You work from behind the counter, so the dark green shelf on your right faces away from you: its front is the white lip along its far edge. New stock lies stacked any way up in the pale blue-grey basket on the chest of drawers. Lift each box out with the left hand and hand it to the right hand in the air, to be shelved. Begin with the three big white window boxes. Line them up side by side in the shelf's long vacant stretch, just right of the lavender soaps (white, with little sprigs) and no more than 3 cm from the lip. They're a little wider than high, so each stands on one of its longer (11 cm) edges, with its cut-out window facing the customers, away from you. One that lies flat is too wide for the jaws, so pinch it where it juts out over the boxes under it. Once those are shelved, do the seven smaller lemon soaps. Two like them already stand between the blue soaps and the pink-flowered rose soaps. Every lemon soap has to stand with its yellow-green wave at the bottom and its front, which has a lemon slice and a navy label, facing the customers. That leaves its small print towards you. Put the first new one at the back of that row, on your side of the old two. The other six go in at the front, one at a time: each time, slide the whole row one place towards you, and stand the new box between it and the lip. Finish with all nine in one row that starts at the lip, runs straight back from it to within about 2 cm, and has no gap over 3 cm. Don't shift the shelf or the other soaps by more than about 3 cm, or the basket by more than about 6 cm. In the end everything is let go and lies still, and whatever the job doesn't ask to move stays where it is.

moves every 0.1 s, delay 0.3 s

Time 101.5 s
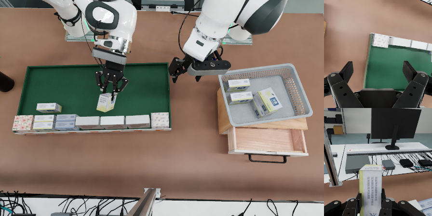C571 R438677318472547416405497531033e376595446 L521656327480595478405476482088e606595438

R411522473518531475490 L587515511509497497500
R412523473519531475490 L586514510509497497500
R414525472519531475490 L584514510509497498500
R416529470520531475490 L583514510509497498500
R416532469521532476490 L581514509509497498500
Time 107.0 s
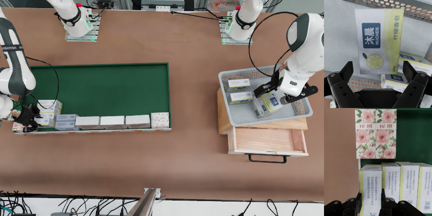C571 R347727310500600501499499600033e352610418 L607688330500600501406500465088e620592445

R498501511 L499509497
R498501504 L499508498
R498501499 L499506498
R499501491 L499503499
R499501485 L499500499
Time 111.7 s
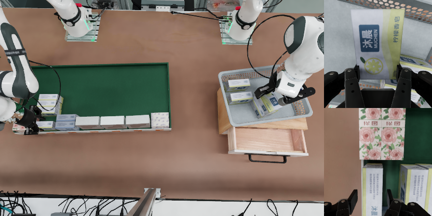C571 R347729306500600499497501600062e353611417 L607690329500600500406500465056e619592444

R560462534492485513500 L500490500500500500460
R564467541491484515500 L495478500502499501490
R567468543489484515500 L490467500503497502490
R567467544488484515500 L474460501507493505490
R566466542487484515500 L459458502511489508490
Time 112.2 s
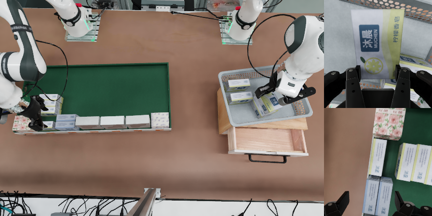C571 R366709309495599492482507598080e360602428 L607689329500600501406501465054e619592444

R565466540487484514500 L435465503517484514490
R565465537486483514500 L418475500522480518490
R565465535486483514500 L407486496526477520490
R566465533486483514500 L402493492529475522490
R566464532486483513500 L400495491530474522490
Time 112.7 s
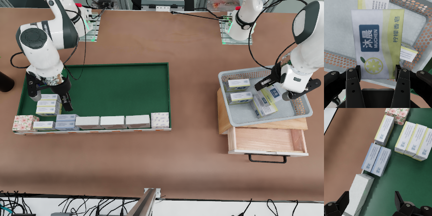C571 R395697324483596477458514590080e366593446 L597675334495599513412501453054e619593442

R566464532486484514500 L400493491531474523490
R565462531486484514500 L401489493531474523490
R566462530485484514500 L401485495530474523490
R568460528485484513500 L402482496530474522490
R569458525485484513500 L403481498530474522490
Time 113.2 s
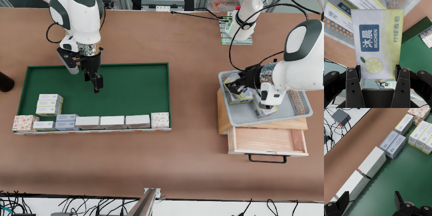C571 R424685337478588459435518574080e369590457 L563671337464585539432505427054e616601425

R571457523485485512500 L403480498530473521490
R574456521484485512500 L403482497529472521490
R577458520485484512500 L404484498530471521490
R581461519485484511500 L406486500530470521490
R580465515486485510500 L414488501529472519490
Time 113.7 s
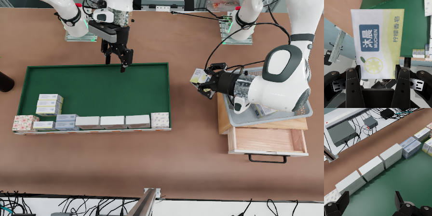C571 R450672352476577441417515554080e373590462 L527665339433555549455522414054e613607415

R577469510487486509500 L422489501528473517490
R566477500489488508500 L437491499524477514490
R556484492491490506500 L449492497521479512490
R540495479493493505500 L467494495515484509490
R527502470495496503500 L480495493512487506490
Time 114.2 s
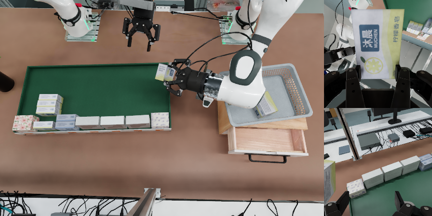C571 R475659365481564425406509532080e379592461 L492660341410521538474544414054e608608415

R516509463496498502500 L492497491508490504490
R509512459496499501500 L498497489505492503490
R507512460496499500500 L501498490504493502490
R507511462497499499500 L502498490503494502490
R508507468497499499500 L502498491503494502490
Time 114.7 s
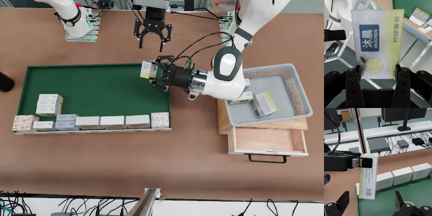C571 R485660361483560421403505525080e385595455 L480658343405509529480555419054e606608417

R509504472496499499500 L502498491503494502490
R510500477496498498500 L502499493502495502490
R511499480496498498500 L502499496501497501490
R511497483496498498500 L502499499
R510496485496499498500 L502498501
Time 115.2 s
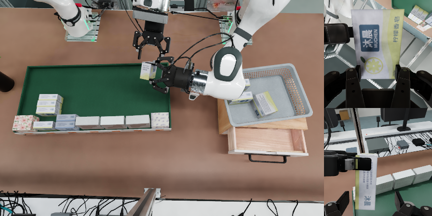C571 R483666353482559422403504525080e387596450 L480658341404507526483557419054e606608417

R510495486496499498500 L502498501
R510495487497499498500 L501498502
R510495487497499498500 L501499502
R510495487497499498500
R509497488497499498500
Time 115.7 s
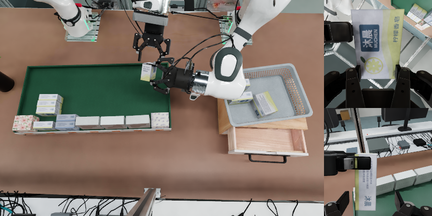C571 R483666352482559421403504525080e387597450 L480658340403506524484558420054e606608417

R507499492
R505501496
R503501500
R501499502
R499498502
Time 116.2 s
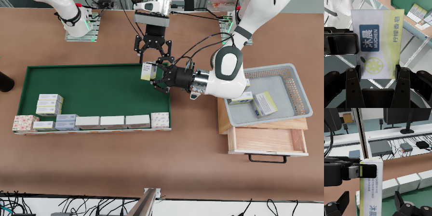C571 R485665348484557420403505523080e388598448 L480657341403507524484557419054e606607417

R498498502
R497499501
R497499501
R497499501
R497499501
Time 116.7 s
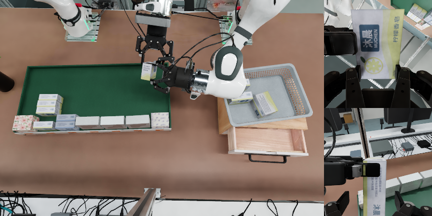C571 R487665348485557420403507523080e388598447 L481658340403507524484557419054e606607417

R497499501
R497499501
R497499501
R497499501
R497499501
R497499501
R498499501
R498499501
R498500501
R498501501
R499501501
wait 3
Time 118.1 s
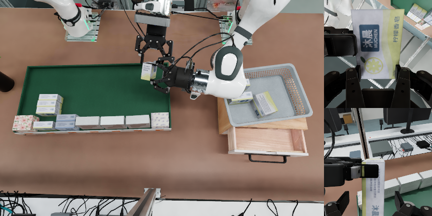C571 R486665348484557419403506523080e388598448 L481658340403507524484557419054e606607417

hold
R500500500500500500460
R500501499500500500460
R500501499500500500460
R500501499500500500460
R500501499500500500460
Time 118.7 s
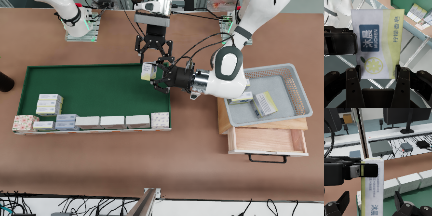C571 R486665349484557419403506523071e388598448 L481658340403507524484557419054e606607417

R500501499500500500460
R502500499500500500466
R502500499500500500466
R502500499500500500466
hold
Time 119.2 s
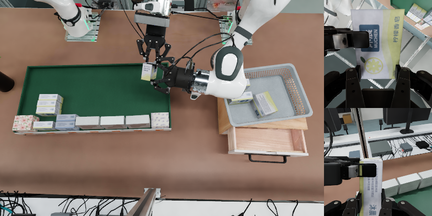C571 R485665348484557419403506524033e388598448 L481658340403507524484557419054e606607417

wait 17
L499500500501500500534
L499501500501500500534
L504500499501500500534
L510500497501500500527
L528500491500499500515
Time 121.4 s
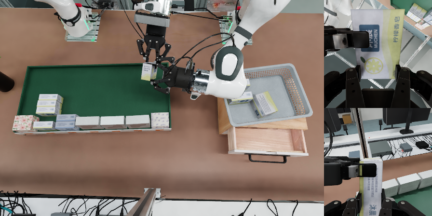C571 R486665348484557419403506524033e388598448 L481657340403506524484557419058e606607417

R498499502 L544500487499499499500
R491499500501501499490 L566502487496503497500
R485501497502503498490 L582506490492506495500
R467505489504507495490 L595512499486512491500
R451510483507511492490 L601515506482515489500
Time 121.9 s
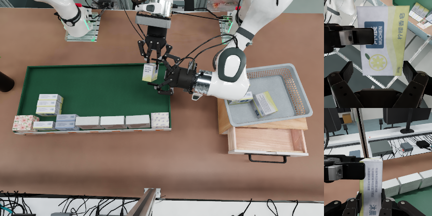C571 R486666348484557420403506524033e389598447 L485656339403504525482557420088e608607417

R430515477511516489490 L602516510478519488500
R415518475513519487490 L601517510476521487500
R406519475513521486490 L599518506474523486500
R404519478513521485490 L598520500474523486500
R405520481514521485490 L596521490473525486500
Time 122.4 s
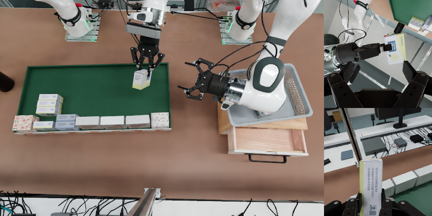C571 R476669340479563425407510534033e386598446 L517660339410516540470544415088e616607416

R408521482514521485490 L595523482473526487500
R410521482514520485490 L594525470473527487500
R412520482514520485490 L594527462473528487500
R414520481514520485490 L594528454473528486500
R415520480514520484490 L595528450472529486500
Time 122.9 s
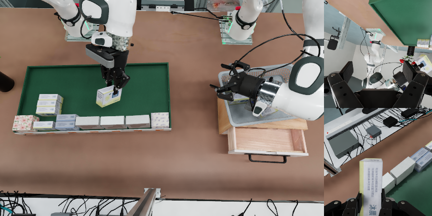C571 R442676325473577443423518561033e377595446 L551665339430545555448520417088e622609413

R418519479513520484490 L595526447472528486500
R421520477513520484490 L595525447471528485500
R424521473513520483490 L590522449472527485500
R427521469513520483490 L585519454474525486500
R428521466514520483490 L573514461478521487500
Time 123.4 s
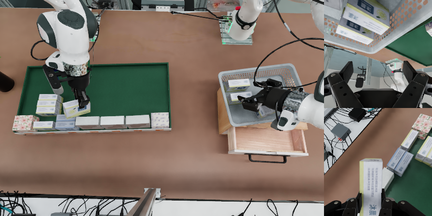C571 R408684315473589463445517582033e370595442 L582673325458573555422502438088e624620402

R428521465514520483490 L565512466480518489500
R431522464514520483490 L552508475485513490500
R434523464513519483490 L542505484489509492500
R444528467511517484490 L532502494494505493500
R453532469510515485490 L525500500497503494500
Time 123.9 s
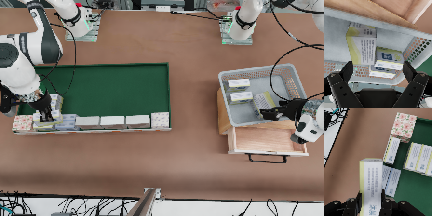C571 R376691304482597483472511595033e364600431 L606680310481590539407497463088e624625399

R468541475508511488490 L523498503498502494500
R479547480506508489490 L522498503498501494500
R492550486504505491490 L521498503498501494500
R501551492502503492490 L521498503498500494500
R505543495500501494490 L517498505499500495500
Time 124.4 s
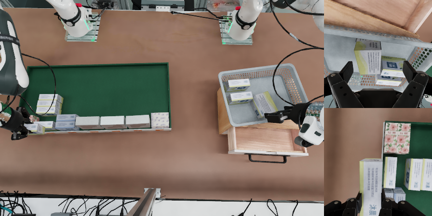C571 R352704294493600498494501600033e357613415 L610682307484593534405496468088e624625399

R507535496499501494490 L512499506500500497500
R507523499499501494490 L506502506
R506514501499501495490 L501504504
R506505502499501495490 L499505501
R505500503499501495490 L499504499
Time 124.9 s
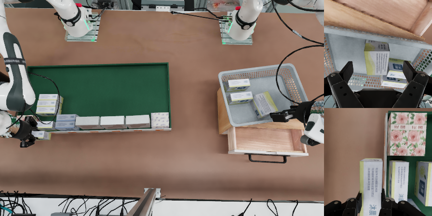C571 R349723291495600502497498600033e355622407 L615680307489594532405500469088e624622401

R505497503499501495490 L499502498
R505497503499501495490 L499500497
R505497503499501495490 L499500497
R505497503499501495490 L499500497
R504497504500500496490 L499500497
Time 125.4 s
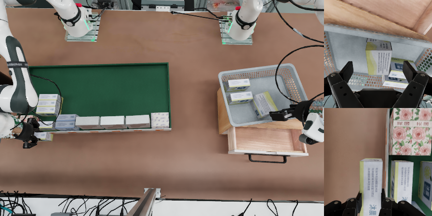C571 R350726291496600501497498600033e355624406 L615681308490594533405501469088e624621402

R502497505 L499500497
R501497505 L499500498
R501497505 L499500498
R500498504 L499500498
R500498503 L499500498
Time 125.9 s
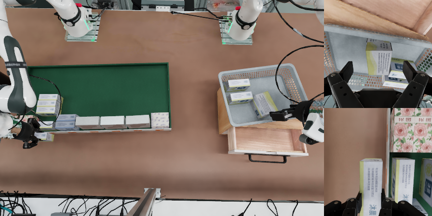C571 R351726291499600501497499600033e355624406 L615681308490594533405501469088e624621402

L499500498
L499500498
L499501498
R501501498
R501501498
